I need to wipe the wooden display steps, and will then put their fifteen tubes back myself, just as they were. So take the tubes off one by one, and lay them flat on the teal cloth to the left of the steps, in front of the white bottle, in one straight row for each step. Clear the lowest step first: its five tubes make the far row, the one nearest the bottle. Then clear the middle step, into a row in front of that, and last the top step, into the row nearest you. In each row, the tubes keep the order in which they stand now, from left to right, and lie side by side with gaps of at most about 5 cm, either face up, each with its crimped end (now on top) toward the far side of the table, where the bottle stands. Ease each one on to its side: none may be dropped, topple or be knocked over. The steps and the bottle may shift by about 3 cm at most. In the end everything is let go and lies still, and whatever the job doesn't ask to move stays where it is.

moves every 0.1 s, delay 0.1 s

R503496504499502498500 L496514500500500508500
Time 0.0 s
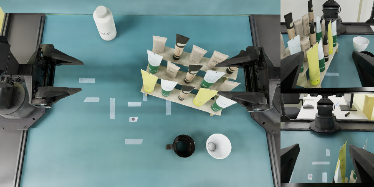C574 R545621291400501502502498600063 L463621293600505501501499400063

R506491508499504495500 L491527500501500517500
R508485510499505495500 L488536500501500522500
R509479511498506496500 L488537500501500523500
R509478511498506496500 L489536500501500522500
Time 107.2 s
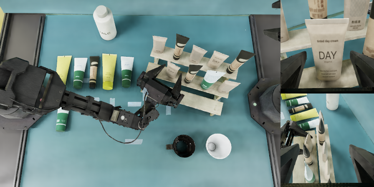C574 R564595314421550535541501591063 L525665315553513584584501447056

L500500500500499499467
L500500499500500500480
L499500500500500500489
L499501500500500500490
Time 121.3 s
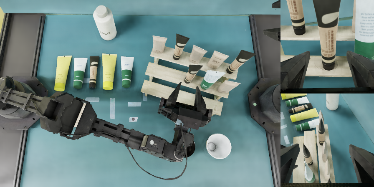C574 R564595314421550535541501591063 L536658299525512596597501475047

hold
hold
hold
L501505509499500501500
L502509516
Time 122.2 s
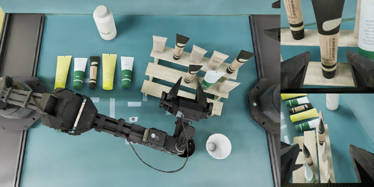C574 R564595314421550535541501591063 L537659304524513596597500475047

L502510509
L502511508
L502511509
L503512509
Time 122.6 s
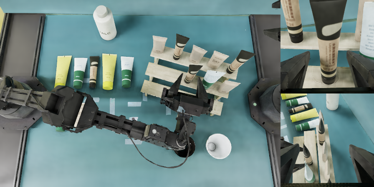C574 R564595314421550535541501591063 L538659307525513596597499475047

L503513510
L503512507
L502512505
L501512502
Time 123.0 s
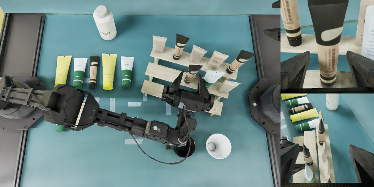C574 R564595314421550535541501591063 L538659309524513596597498476047

L501512501
L500512502
L500510502
L500505502
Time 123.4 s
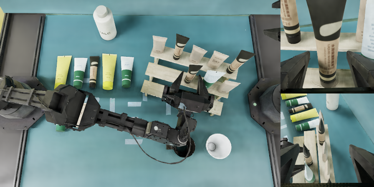C574 R564595314421550535541501591063 L539661309524513596597500476047

L500503501
hold
hold
hold
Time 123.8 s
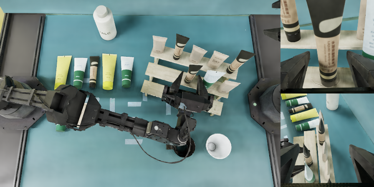C574 R564595314421550535541501591063 L539662310524513596597501476047

hold
L500500500500500500465
L500500500500500500465
L500500500500500500479
L500501500500500500487
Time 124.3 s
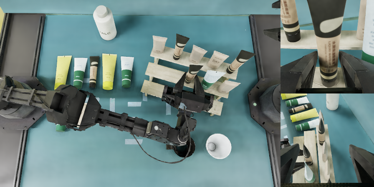C574 R564595314421550535541501591063 L539662310524513596597500476027

L500501500500500500487
L500500500500500500487
L499488497
L498477494
L498478494
L499478495499500497490
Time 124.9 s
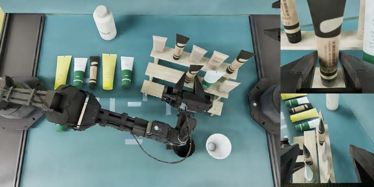C574 R564595314421550535541501591063 L538661310523513596597503476027

L500482494499500497490
L500484494499500497490
L500485495499500497490
L500488495
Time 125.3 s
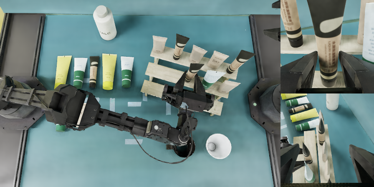C574 R564595314421550535541501591063 L538659310523513596597503477027

L500488495
L500491496
L500495498
hold
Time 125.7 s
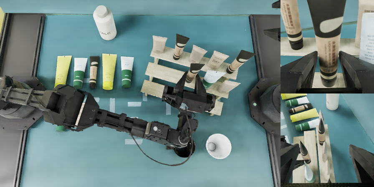C574 R564595314421550535541501591063 L538656308523513596597501476027

hold
hold
L489501491495500500490
L478502482489499501490
L468506476484499502490
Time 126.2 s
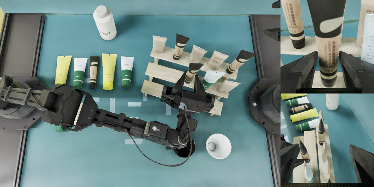C574 R564595314421550535541501591063 L536656307523517596597499477027

L464511476481499502490
L472512485486499502490
L471514488485499503490
L466518490483498503490
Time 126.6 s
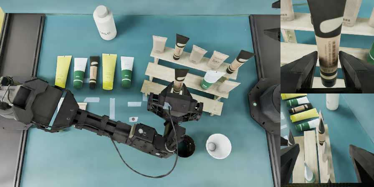C574 R564595314421550535541501591063 L526656300522536591597495478027

L472515491486499503490
L470516489485499503490
L465520487483499503490
L471518490486499503490
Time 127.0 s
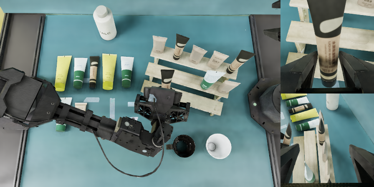C574 R564595314421550535541501591063 L516659296520554582598492481027

L470519490486499503490
L464523489483499504490
L470520492486499503490
L469520492486499503490
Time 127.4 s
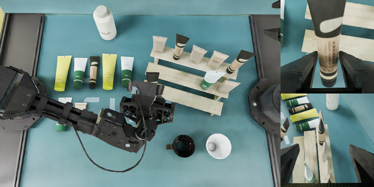C574 R564595314421550535541501591063 L506662293519569570598490483027

L464524491483498504490
L470522493486498504490
L468522494486498504490
L463526495483497505490
